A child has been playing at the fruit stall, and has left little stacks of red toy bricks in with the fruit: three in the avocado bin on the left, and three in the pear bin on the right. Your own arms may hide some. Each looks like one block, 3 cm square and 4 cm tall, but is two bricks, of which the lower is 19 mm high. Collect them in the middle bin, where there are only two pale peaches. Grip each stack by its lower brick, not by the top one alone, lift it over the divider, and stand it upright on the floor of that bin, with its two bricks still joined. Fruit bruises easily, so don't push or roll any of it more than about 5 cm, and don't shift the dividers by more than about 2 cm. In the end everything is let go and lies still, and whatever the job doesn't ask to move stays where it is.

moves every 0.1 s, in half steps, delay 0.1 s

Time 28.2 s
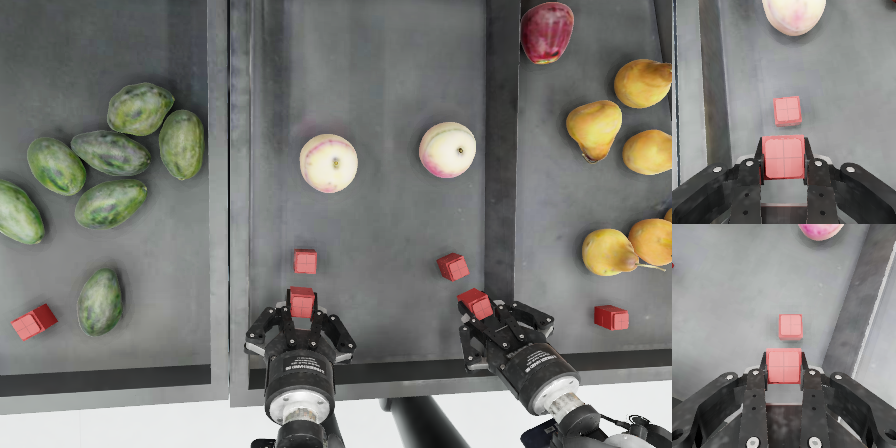C600 R575653209482589543593500538031e631565151 L515650213505588547401498514032e466572144

R486552499494498496490 L522558496494500500490
R492542501 L510548501e533510507
R496534500498500498490 L508540501496502500490e527508506
R500524498 L504528500
R498516500 L502516502
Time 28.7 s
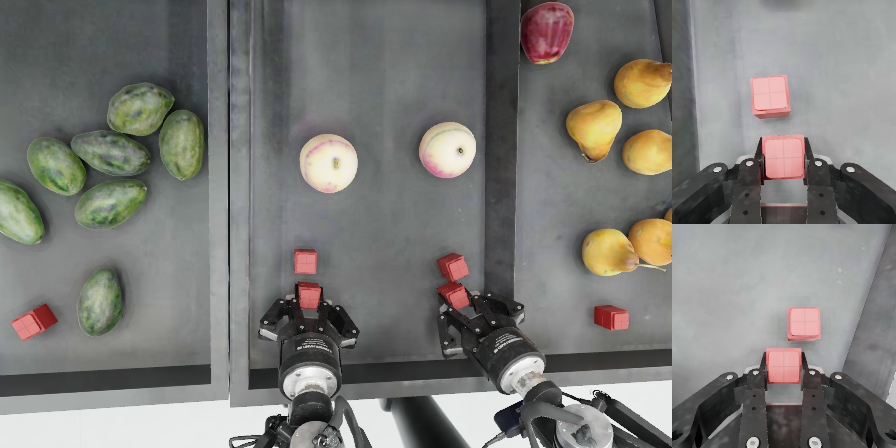C600 R573662209484590540593500538031e623567154 L517662212505590543401499514032e473574146

R498508498498498500518 L504506502500500500519
R498504498498498500518 L504502502500500500519
R500500500500500500513 L506498502500500500514
L504498502
R500490498 L504484502
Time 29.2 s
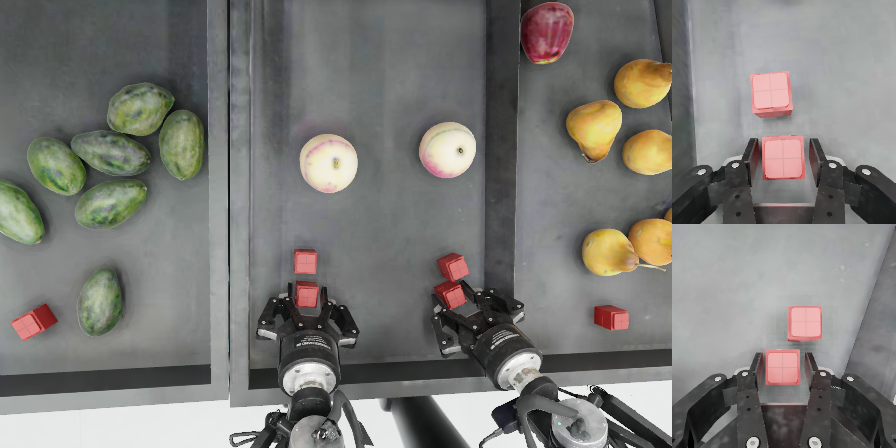C600 R573663209484591539592500538047e623567154 L517663212504590543401498514049e473574146

R500482496 L506472502504502498500
R502466498504500502500 L496454500506500498500
R502452498 L488440497506498500500
R506446494504500502500 L480434498506496500500
R510444495506502504500 L471436494506496500500
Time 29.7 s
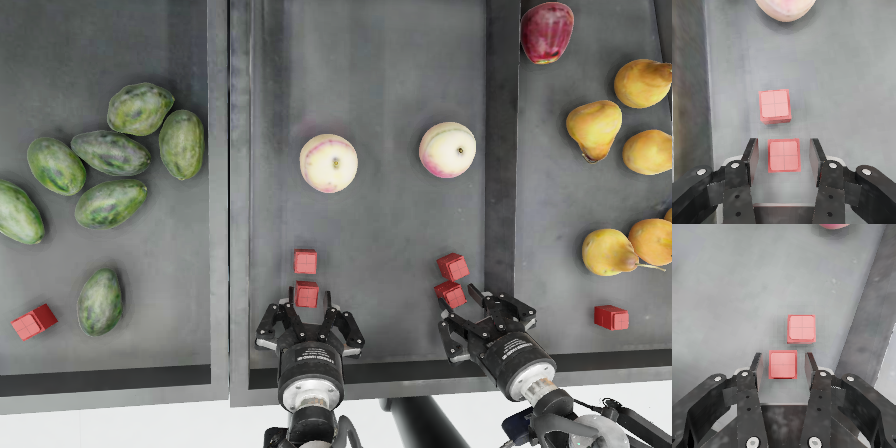C600 R573653210483589542592499539047e629566152 L516650212505588547401499513049e469573141

R523450490504504504500 L455446493506492500500
R535456487504504502500e549484482 L447454492504490500500
R547468484502506502500 L437468489502488500500
R553478482502506502500 L431478491502488500500
R559490481500508500500 L427490490500488500500
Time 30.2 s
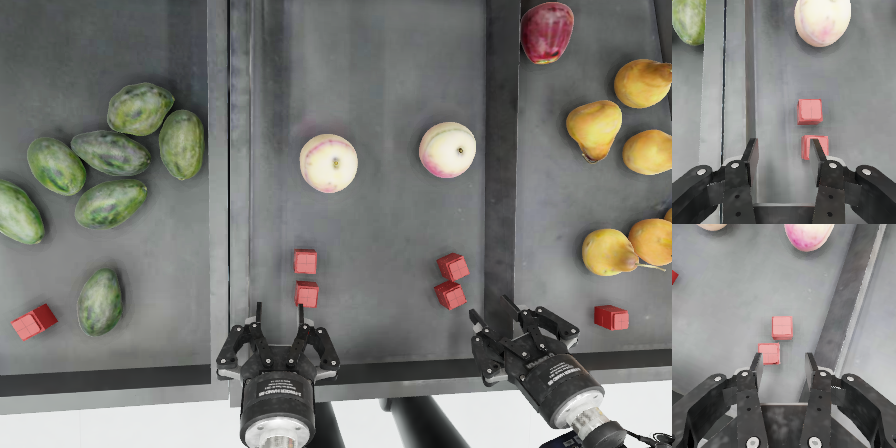C600 R582642207483587546594500535047e640562148 L503639211502586551400500504049e463569131

R561498483500510500500 L427494490500486500500
R561500483500510500500 L425498490500486500500e487484463
R561502479498508500500 L427500490500488500500e489484465
R561502481498508500500 L425502488498486502500
R561502481500508500500 L427502488500486502500
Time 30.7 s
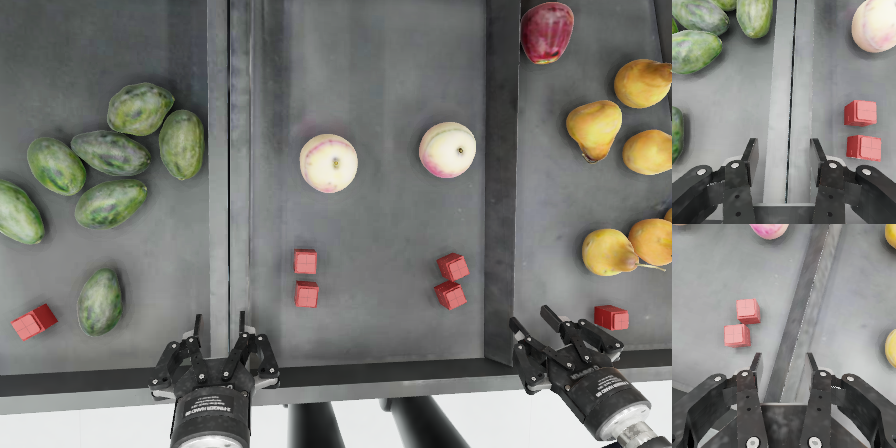C600 R598642204486587547596500528047e650557141 L484639209496586551400500492049e457564124

R561502481500508500508e525486460 L427500490500486500510
R561504481498508500508e523486460 L425502488498488500510
R561504479498510500505 L423502490500488500506
R561504481500508498500 L425504488498486500500
R561506479498508498500 L425506486496486502500
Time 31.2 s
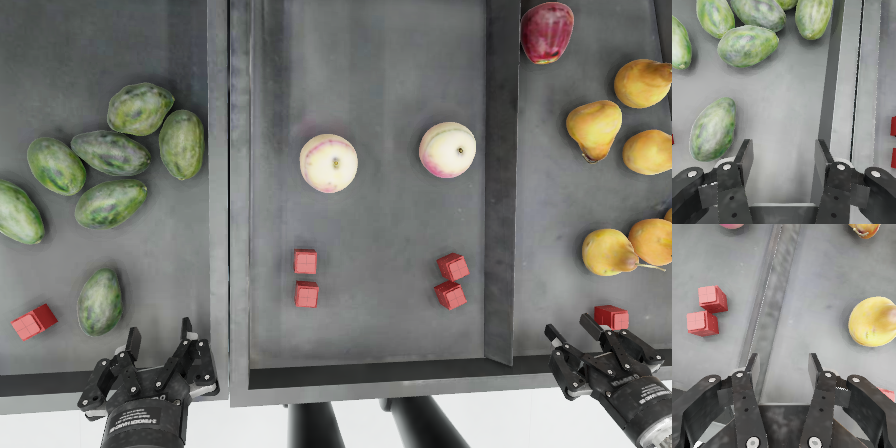C600 R612642200490587548598500521055e656552134 L466638207491586550402501480058e451559121

R563506481498508500500 L425506488498486502500
R563508481498508500500 L425510488498486500500
R565510481496510498500e512486473 L425512488496488500500
R563512481496510498500e510488475 L425514490496488500500
R563516479496508498500 L425516490496486500500
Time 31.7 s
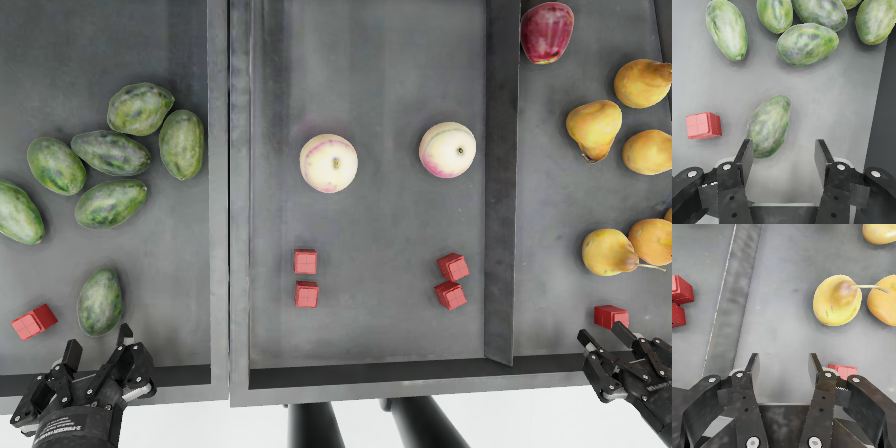C600 R627643197493588548599500514055e660547129 L448641205485587547405501469058e447556120

R563518479494508498500 L425518488494486498500
R559516483494508498500 L431516491494488498500e475486520
R537510489 L456510497496494500500e479486518
R531510490498504498500 L466510499498496500500
R531512488498504500500 L466514497498494498500
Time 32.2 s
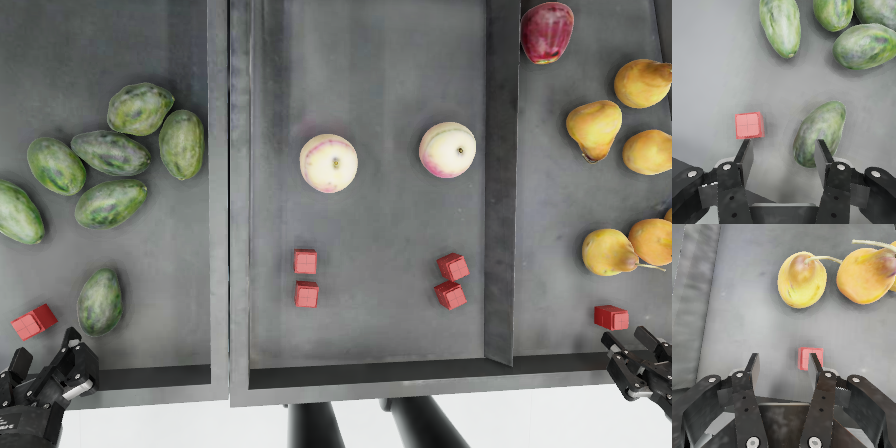C600 R638646194496589545600500510055e662545127 L434644203483589543408501461058e444553123

R533510487496506500500 L461512495496494500500
R527508490 L470508498498494500500
R517506493 L484504501
R514506495 L486506501498498498500e487490513
R512506493498502498500 L486506501e485488515
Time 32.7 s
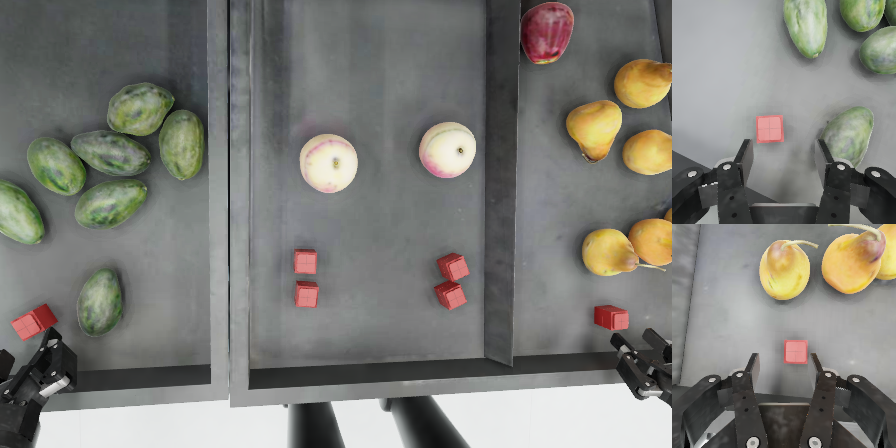C600 R644648193497590544600500507055e663544127 L428647203482590540410502456058e443553125

R513506493 L482504499498498502500
R513504493 L486506497
R512504495 L486506499498496498500
R514504495500502500500 L486506499
R510504495 L490502501
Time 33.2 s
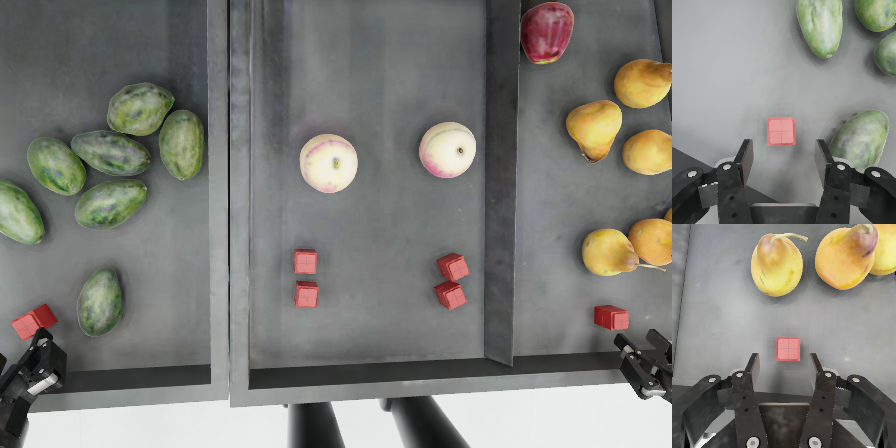C600 R646649192497590543600500506055e663544127 L424648202482591538411501455058e441552128

R506502496 L494502500
R502502496 Le492494507
R502502496 Le492492507
R502502496
R502502496
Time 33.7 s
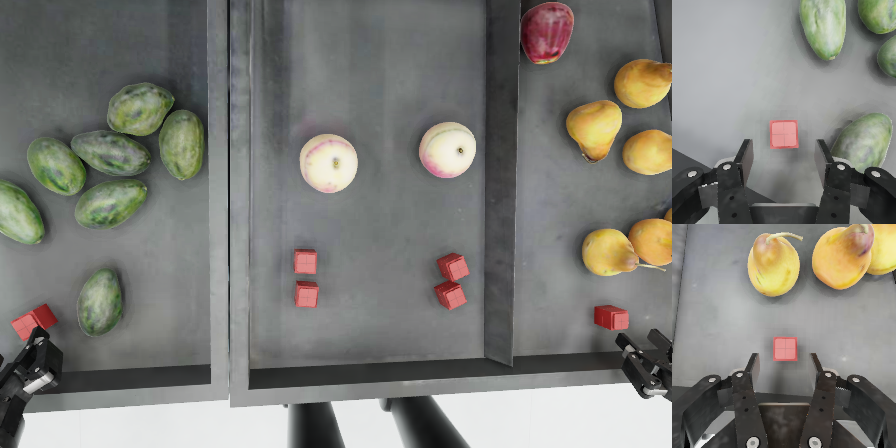C600 R647649192498590543600500506055e663544127 L424648202482591538411501455058e440551129

R502502496
hold
hold
hold
hold
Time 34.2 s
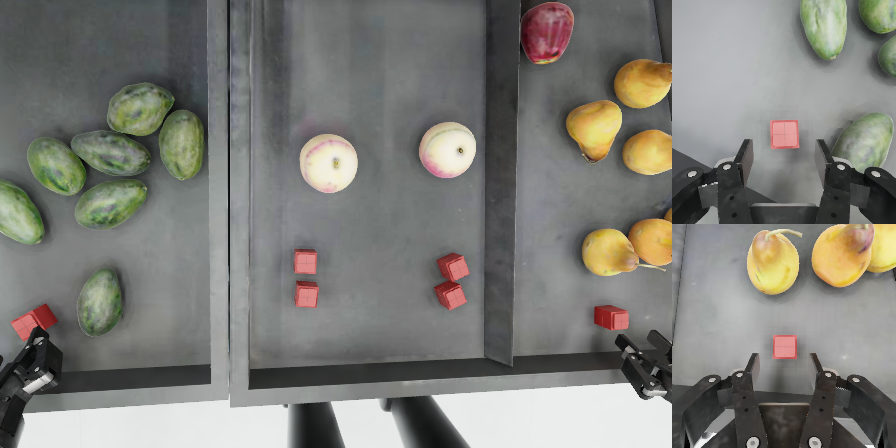C600 R647649192498590543600500505055e662545127 L424648202482591538411501455058e440552130

hold
R501510510 L495510508496500498500
R500522520 L489522519492498495500
R494538529 L490540527485496489500
R494554527500502500500 L492554527479496486500
R495552518 L498552520481498487500
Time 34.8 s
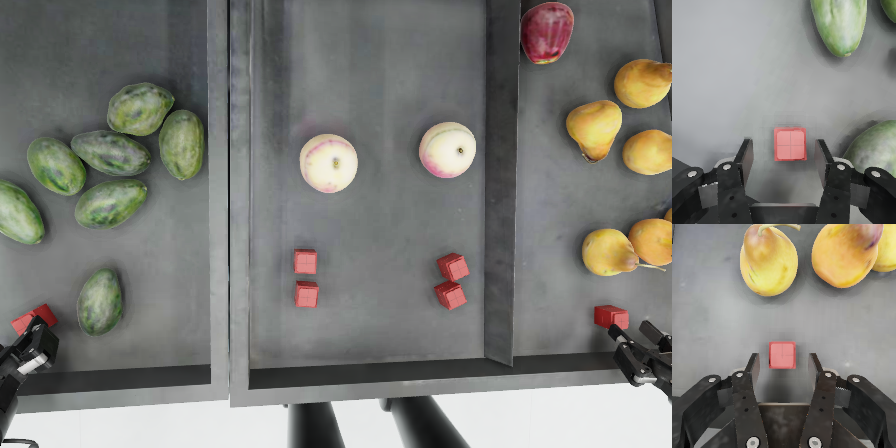C600 R647657195499591543600500504055e659549130 L421657205487596527412502453058e441554140

R495542512 L501544516485498489500
R497528508 L505532508489498493500
R496518506 L504520506494498494500
R496508506500498500464 L506510502496500496461e504496526
R494502504500498500464 L504504500498500500461e497494510
